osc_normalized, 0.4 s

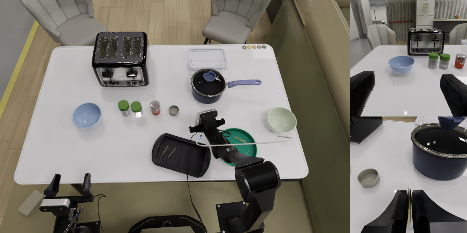R 451 -197 89, 87 19 -46, 22 -98 1, 3. L 186 296 185, 100 -1 -7, -1 -100 -5, 82. Camera 5 -46 975, 45 -3 -89, -6 -100 1

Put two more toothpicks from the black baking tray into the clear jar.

[0.000, 0.000, 0.000, 0.000, -0.003, 0.008, 0.67, 0.000, 0.000, 0.000, 0.000, 0.000, 0.000, -1.00]
